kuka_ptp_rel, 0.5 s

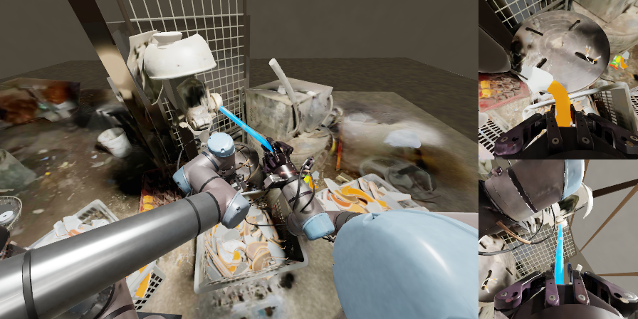R joints 91 -76 134 -252 -68 -241, 525 -66 667, 90 38 21, -3 -43 90, 31. L joints 47 -88 114 -126 -79 137, 498 89 449, 25 2 -97, 2 -100 -2, 35. Camera 76 5 1016, 72 5 -69, 5 -100 -3

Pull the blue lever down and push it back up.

R: PTP_REL {A1 -1.63, A2 -10.13, A3 0.31, A4 16.04, A5 2.23, A6 -3.53}
R: GRIP(31.2)
L: GRIP(0.3)
